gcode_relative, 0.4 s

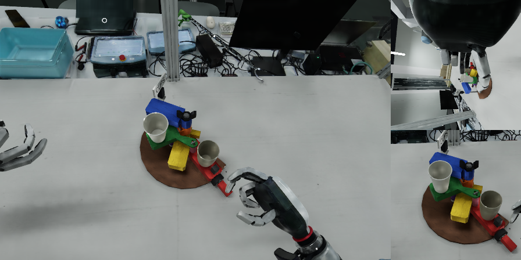R 296 -161 343, -12 81 57, 99 13 2, 68, tips -29 96 198, -28 178 197, -52 159 185, -19 106 114, -62 116 85. L 439 329 413, 55 -16 -82, 37 93 7, 94, tips -65 -79 185, -61 -189 188, -84 -159 173, -37 -102 119, -80 -117 77. Camera 186 -29 844, 50 -7 -86, -6 -100 5

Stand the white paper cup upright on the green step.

T1 G91 G1 X0.0 Y0.0 Z0.0 A0.0 B0.0 C0.0 S72.0
T2 G91 G1 X-1.3 Y3.5 Z0.8 A0.0 B0.0 C0.0 S101.9
